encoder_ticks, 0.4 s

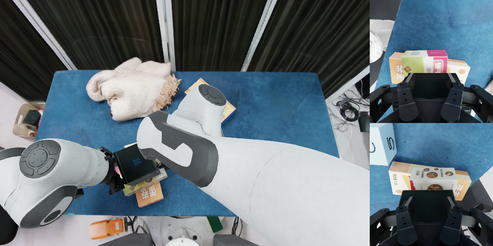R joints -11 5 45 -142 44 141 16, 356 76 155, -21 44 -87, -89 -45 -1, 51. L joints -50 -47 60 -173 50 139 161, 304 191 158, 9 -15 -98, 90 44 2, 51. Camera 188 -13 874, 37 0 -93, 1 -100 0
1917,2100,2560,434,2544,3648,2230,51,1485,1516,2730,82,2616,3628,3878,51

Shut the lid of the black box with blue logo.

1933,2158,2574,448,2582,3682,2223,51,1426,1493,2804,86,2670,3630,3843,51
